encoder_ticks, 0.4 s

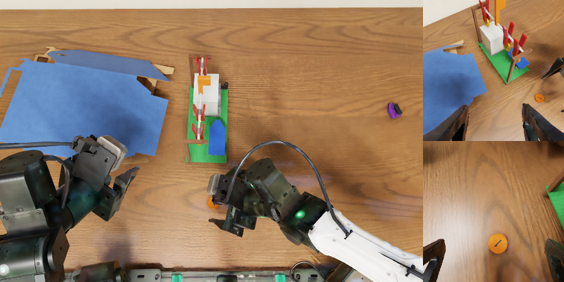R joints 45 74 30 -3 -24 -23, 183 19 81, 15 71 -69, 97 -23 -3, 92. L joints 8 44 60 -62 32 31, 214 195 277, 66 -42 -62, -55 -83 -2, 50. Camera 53 36 883, 32 0 -95, 0 -100 0
2556,2895,2385,2010,1778,1786,92,2140,2549,2733,1343,2415,2395,50

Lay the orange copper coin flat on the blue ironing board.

2600,2973,2362,2116,1852,1834,93,2145,2538,2713,1341,2433,2402,50
